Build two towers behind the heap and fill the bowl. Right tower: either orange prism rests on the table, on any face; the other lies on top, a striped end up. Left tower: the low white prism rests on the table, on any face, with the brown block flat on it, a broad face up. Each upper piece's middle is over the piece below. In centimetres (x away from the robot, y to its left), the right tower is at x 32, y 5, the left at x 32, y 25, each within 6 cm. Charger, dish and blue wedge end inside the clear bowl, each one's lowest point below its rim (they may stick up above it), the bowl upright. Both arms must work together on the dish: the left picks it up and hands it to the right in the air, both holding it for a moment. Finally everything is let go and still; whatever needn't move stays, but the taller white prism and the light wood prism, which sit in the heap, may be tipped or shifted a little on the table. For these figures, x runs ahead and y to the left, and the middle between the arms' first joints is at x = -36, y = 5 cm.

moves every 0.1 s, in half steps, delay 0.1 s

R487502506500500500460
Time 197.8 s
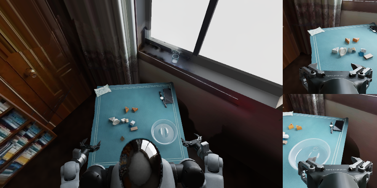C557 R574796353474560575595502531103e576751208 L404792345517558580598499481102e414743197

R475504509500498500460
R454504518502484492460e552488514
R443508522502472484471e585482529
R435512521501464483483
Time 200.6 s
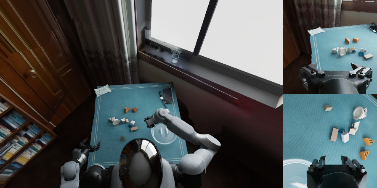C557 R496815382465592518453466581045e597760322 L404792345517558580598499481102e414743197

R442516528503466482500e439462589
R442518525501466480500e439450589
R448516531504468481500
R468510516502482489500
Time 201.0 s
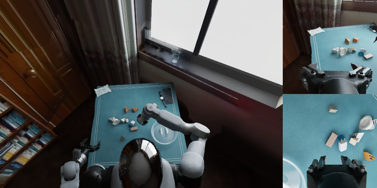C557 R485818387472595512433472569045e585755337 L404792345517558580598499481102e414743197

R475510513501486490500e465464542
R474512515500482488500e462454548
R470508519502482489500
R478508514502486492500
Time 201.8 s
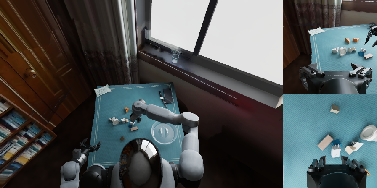C557 R474822391483598508416481551045e569742352 L404792345517558580598499481102e414743197

R492506505501494497500
R489504505501494497500e486468519
R489504505e485462521
R497502509502496496500
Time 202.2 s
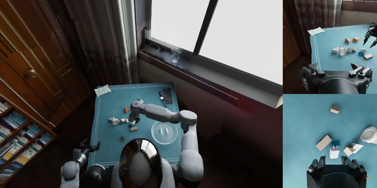C557 R472824392484598508414482548045e566740354 L404792345517558580598499481102e414743197

R500502504
hold
hold
hold
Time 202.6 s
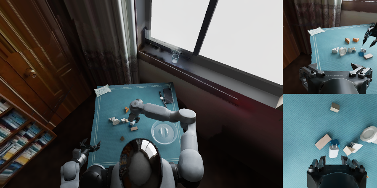C557 R472824393485599508413483546045e565737355 L404792345517558580598499481102e413743197

R489506490
R480512480500498500500
R483522485 Le475474495
R491528494 Le468466494
R497530499e495496503 L503502498
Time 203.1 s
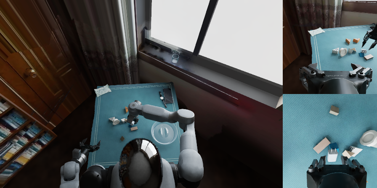C557 R469827391485599508413483546045e563738355 L404792345516558580598499481102e412741197

R497530499e493494504
R500520504
R499512503 Le473474498
R497506499501500502469 Le468468499
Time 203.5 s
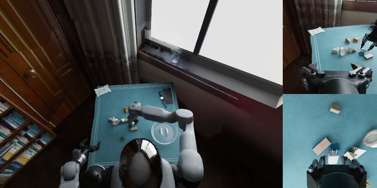C557 R468831391485599508413483546045e562738355 L404792345516558580598499481102e410738196

R499506498500500500469
R501504497500500500479
R501504497500500500482
R509492496500500500482 Le479478501
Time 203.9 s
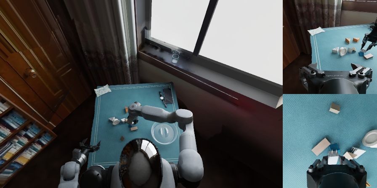C557 R468832391485599508413483545032e562738356 L404792345516558580598499481102e406734196

R518482495500500500482e522478505 Le475474502
R538468497505498497490e536466508
R553462497512494492490
R558462491512494490490 L504504514500502500460
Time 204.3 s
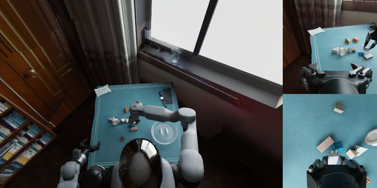C557 R473827390487599510412484544032e566734356 L404792345516558580598499481102e402732197

R557464489512494492490 L506508527498502501460e456504524
R560466490512494492490 L506518543494514506460e408500557
R563468488511494491490 L513526553489528509468
R561470487512494492490e546452497 L507530559487532513480
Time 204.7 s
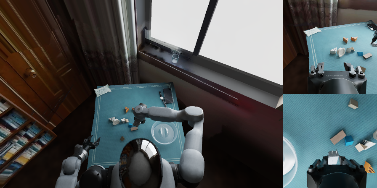C557 R486821388493598518409486539032e576727356 L407794352521561577596501473055e390732205

R562472489512494492490e544448495 L507530559487532513490
R566474488512492490490 L507532559487532513500e384456630
R566476488512494490490 L506532561487532513500e391436641
R565482487511494491490 L502536558487532513500
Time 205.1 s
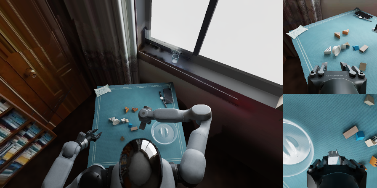C557 R499815386498596526407489534032e585719354 L411800364533569564586505450040e367727230

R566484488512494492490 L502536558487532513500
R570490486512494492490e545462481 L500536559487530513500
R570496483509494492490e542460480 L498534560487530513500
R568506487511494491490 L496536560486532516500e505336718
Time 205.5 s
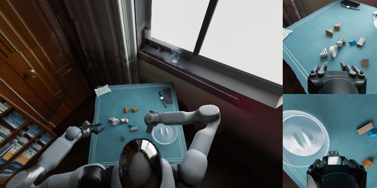C557 R513813384503594534405492529032e594713350 L415806376542577548571505429040e354709264

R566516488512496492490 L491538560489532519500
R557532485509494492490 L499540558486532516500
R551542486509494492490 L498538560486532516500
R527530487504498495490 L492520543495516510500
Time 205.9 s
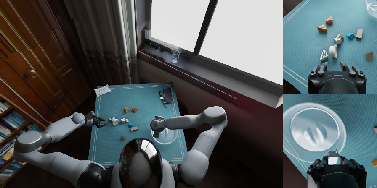C557 R525816383507590543403496524032e600711346 L417813387543586529550504414040e359687302

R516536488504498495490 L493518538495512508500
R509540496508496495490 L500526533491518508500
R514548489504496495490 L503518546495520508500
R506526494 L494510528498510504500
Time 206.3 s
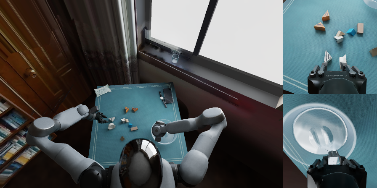C557 R529824382509588547402499522032e600714346 L418818394541589519538502407040e368685319

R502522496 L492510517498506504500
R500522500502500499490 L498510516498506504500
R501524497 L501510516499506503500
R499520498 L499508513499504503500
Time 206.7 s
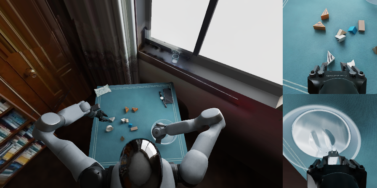C557 R530828382510587548402500521032e599717347 L418820397540590515532501405040e373686325

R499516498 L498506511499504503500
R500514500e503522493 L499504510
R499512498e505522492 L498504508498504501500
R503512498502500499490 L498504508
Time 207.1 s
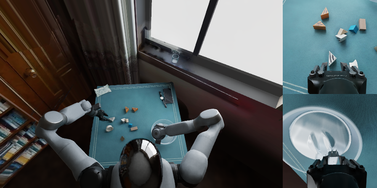C557 R529831382510587548402500521032e598719347 L418822398540591513530500405040e375687328

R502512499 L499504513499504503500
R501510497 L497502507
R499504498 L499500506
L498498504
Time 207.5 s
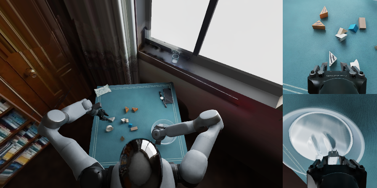C557 R530833382511586549402501521032e598721346 L419823400539591511528500404040e377688330

hold
hold
R499500498500500500522 L510516505500500500505
R499500498500500500522 L523532509502498499505
R498486494500500500518 L524540508
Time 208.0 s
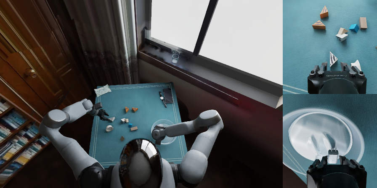C557 R530833382511586549402500521042e598721346 L420825400539591511528500404043e377689331

R498472489500500500505 L519540507
R490452488497500502493 L513534509
R481440486493500504493e515480493 L510526508
R462438493492500505495e502480503 L504516507
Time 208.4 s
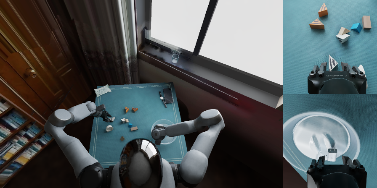C557 R528827379510588547402500521049e598719347 L424833401539591511528500404045e380694335

R452446495489500505500 L503508505
R438456507490500506500 L500504504501500502466
R433464510490500506500 L500502504501500502466
R433474514489500505500 L499500503500500500476
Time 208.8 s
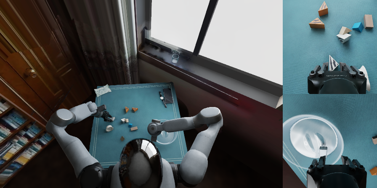C557 R518818377507592539402499521047e595716349 L425834402539591512528500404031e381696336

R431480518489500505500e450478532 L498500501500500500484
R431486523490500506500e447476532 L499490503500500500484
R432488527492498505500 L499480506500500500484
R434496523489500505500 L505472518
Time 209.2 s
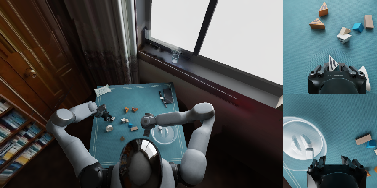C557 R504815379503595530402497521047e586714355 L425833402539591512528500404028e382695336

R431500523487502506500 L508470531
R433506522487502506500e444500520 L517472549
R431508523489500505500e441498519 L522478560
R436510527491500504500 L522488560
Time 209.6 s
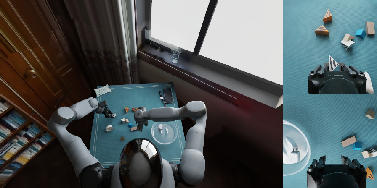C557 R490816382499598520402495521047e575715359 L428828408539591511528500404028e385694338

R435514525489502505500 L520496561
R436522522487502506500 L521502562
R438524521487500506500 L520506561
R464516514492502503500 L508504538
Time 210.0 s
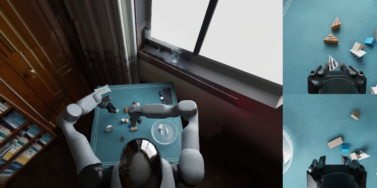C557 R476819386496599512403493522047e564718361 L434828420540591511528500404028e393698344

R473518513495502503500 L503508531
R470522509493500504500 L507512529e534518519
R471522507492500503500 L512512530e536518519
R478516507494502502500 L501508523
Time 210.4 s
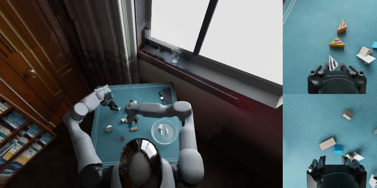C557 R470823388493600507403492522047e557721361 L437830426540591511528500404028e399703348

R485516507 L495510515
R491516504497500502500 L498510508
R494516502 L502510506
R497514502 L502508506
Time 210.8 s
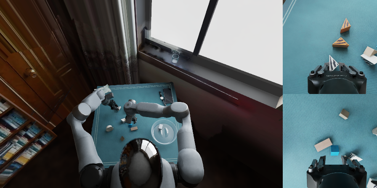C557 R467826389492600504403491523047e554724361 L437832428539591512528500404028e402705350

R496512500497500499500 L502506506
R496510500 L502504506e516500506
R496510500497500502500 L502504506e517500508
R496512500 L496506505
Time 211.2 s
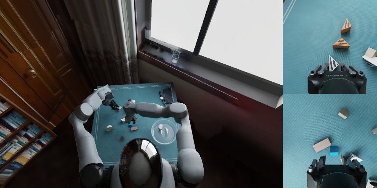C557 R466829390492600503403491523047e552725361 L438834428540591511528500404028e404707350

R498508501 L494502506
hold
hold
hold
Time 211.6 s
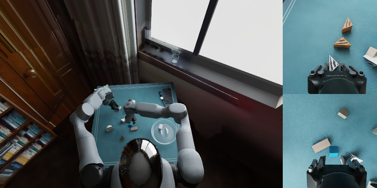C557 R465830390491600502403491523047e552726361 L437834429539591512528500404028e405707351

hold
R496504493
R491510487
R494512490
R497512495
R498518501
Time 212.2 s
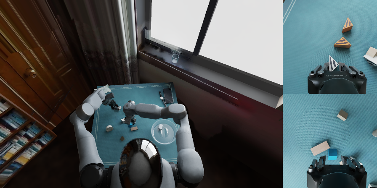C557 R464832388491600502403491523047e551727360 L437834429539591512528500404028e405707351

R500526500
R502522499e495526492 Le512494504
R503514501e497524492 Le513492506
R499504498497502499465
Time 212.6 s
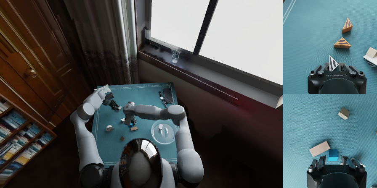C557 R464836388491600502403491522047e550730359 L438835429540591512528500404028e406707351

R501502502499502498465
R498500501500502500476
R500498500500500500484
R503484501500500500484
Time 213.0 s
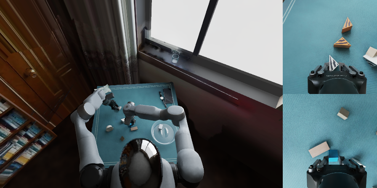C557 R464836388492600502403492523029e550731359 L437835429539591512528500404028e407706352

R503472501500500500484
R510454501500504500490e524488504 L500500500500500500522
R519444497502508499490e533484503 L500500500500500500522
R531444492500512500490 L496486498500500500517e504480502
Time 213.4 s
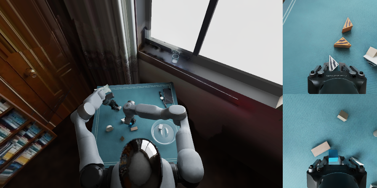C557 R465830387492600502404492525029e553730359 L437834429539591512528500404038e407706352

R541446486500514500490 L492472495500500500505e500466500
R551452484499516498490 L487464487500510504521
R553456478499516498490 L487466475500518504520
R555462479500518500490e558460498 L480470465502528506513
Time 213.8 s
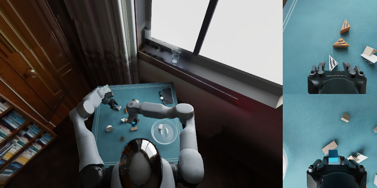C557 R474821384494600502407493536029e563725360 L436828428538592511523502403060e407700352

R559466477500516500490e558454498 L476476459502534506500
R565470479501516497490 L478482455502536506500
R563474476501516497490 L478484455503536508500
R562476474499516498490 L480486454503536508500
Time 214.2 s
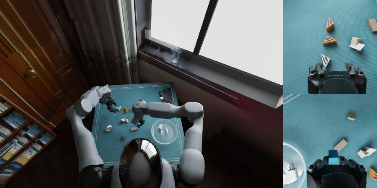C557 R486814379494600502412494548029e574719358 L432823421535594504497505400068e406692351

R562478474499516498490e555462486 L481488453503536508500
R565482475499518498490e554458484 L483492451503536508500
R569486477500518496490 L485492450503536508500
R568492473500518496490 L488492451501538509500
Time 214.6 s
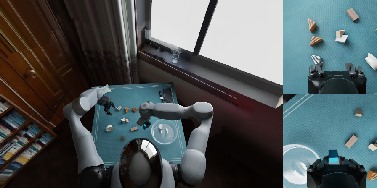C557 R498811374496600501419496559029e586714355 L428821413529596498470507405068e406684349

R565494472499516498490 L489492450501538509500
R567502471499516498490 L489494450503538508500e486472485
R565508472499518498490e553482468 L488496448503538508500e479474482
R563520472499518498490e546488468 L493498448500534504500
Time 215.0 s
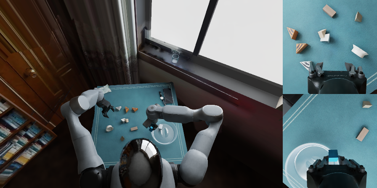C557 R511811369497600501427497568029e597712349 L424819404519598494443506418068e407677347

R563526476499518498490 L490498447502534506500
R554538477498518497490 L484500446503536508500
R547550477498518497490 L489500445500538507500e482478483
R531554482499516498490 L491502449500534507500e478486484
